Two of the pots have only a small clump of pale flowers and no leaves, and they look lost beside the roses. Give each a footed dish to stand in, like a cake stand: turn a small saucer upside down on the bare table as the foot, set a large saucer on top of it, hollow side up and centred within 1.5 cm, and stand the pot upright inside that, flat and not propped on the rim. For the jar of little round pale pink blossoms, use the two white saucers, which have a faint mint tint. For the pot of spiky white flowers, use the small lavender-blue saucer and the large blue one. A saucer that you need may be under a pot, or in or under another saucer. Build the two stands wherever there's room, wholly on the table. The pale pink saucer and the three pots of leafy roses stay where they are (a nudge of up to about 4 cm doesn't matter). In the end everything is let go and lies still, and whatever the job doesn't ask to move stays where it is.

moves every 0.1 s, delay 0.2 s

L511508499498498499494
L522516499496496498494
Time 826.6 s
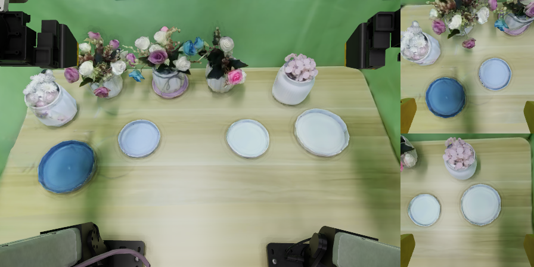C561 R572567318496591542600503504094 L434569317503590543600495504094

L540531498493492497485
L552538497492488496487
L557543495491484496482
L556544495491480496488
L555546496490478496482
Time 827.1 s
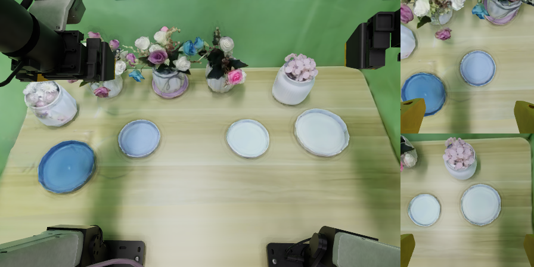C561 R572567318496591542600503504094 L453581316507594533599491505071

L556550498489477496487
L556551498488477496482
L557550497489478496488
L558549497489479496484
L559549496489480496489
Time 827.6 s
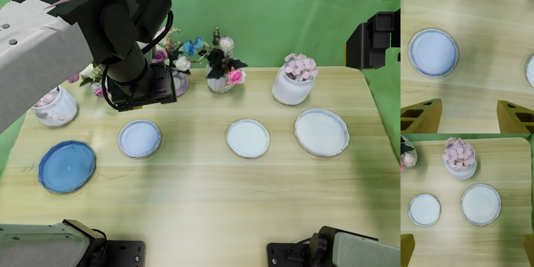C561 R572567318496591542600503504094 L480600316507598520596488525042

L561549495488481495490
L564547495488481494495
L565543497490482493500
L565540499491483492500
L546534497494488494500
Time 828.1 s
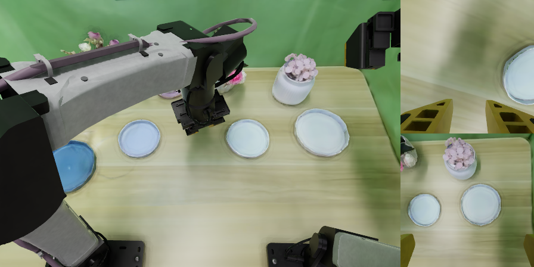C561 R572567318496591542600503504094 L505622314507600505589491545027

L529528496496491495500
L515514498498495497500
L506508497499497499500
L503506496
L503506496
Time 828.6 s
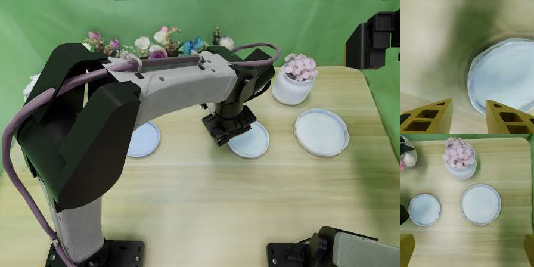C561 R572567318496591542600503504094 L517631315512599502583489555027

L502506496
L502506497
L501506497
L500505497
L499503498
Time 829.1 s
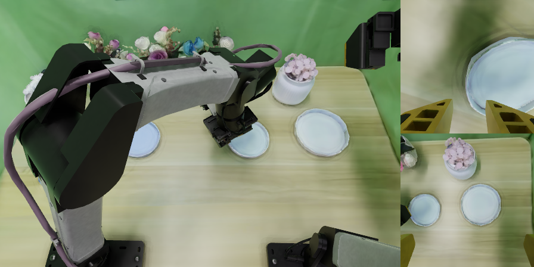C561 R572567318496591542600503504094 L518632314512599502582489555027

hold
hold
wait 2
L501503500
L501506499
L502512497
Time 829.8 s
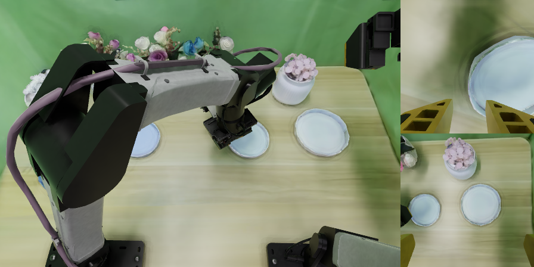C561 R572567318496591542600503504094 L518633314512599502583489555027

L502518495
L502520495
L500520497
L500515499
L500511499
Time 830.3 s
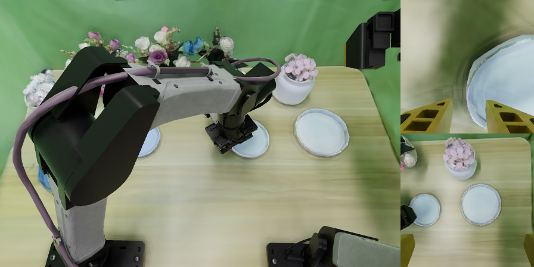C561 R572567318496591542600503504094 L519639313512599502583488555027

L500506499
L500503499
hold
hold
hold
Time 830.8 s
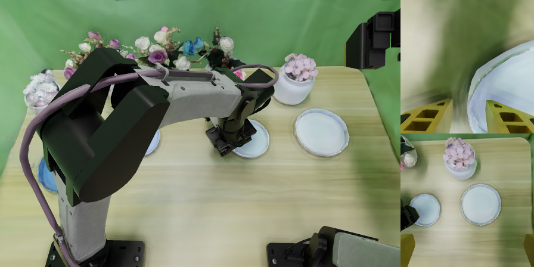C561 R572567318496591542600503504094 L519642313512599502582489555027

hold
L500502499499500500473
L500502500499500500473
L496502498498500501492
L496503497
L496503498
L495503498
